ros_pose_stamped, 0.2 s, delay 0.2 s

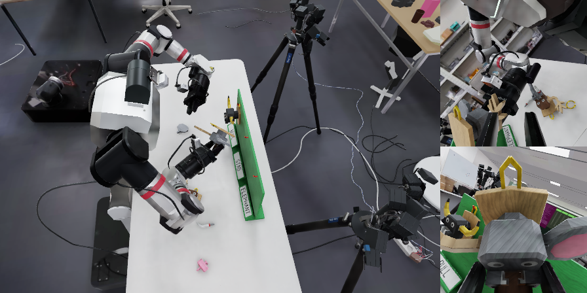R 306 8 280, 83 55 15, 44 -78 45, 56. L 210 172 341, -33 -94 -8, -66 29 -69, 26. Camera 231 -695 1285, 7 57 -82, 99 -13 0
right_pose: {position: {x: 0.3058, y: 0.0083, z: 0.2803}, orientation: {x: -0.565, y: -0.328, z: -0.756, w: 0.043}}
right_gripper: {position: 0.0560}
left_pose: {position: {x: 0.2105, y: 0.1725, z: 0.3409}, orientation: {x: 0.172, y: -0.716, z: 0.569, w: 0.366}}
left_gripper: {position: 0.0260}

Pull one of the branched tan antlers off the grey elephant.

right_pose: {position: {x: 0.3057, y: 0.0083, z: 0.2802}, orientation: {x: -0.565, y: -0.329, z: -0.755, w: 0.043}}
right_gripper: {position: 0.0151}
left_pose: {position: {x: 0.2428, y: 0.1313, z: 0.3299}, orientation: {x: 0.143, y: -0.831, z: 0.406, w: 0.353}}
left_gripper: {position: 0.0257}
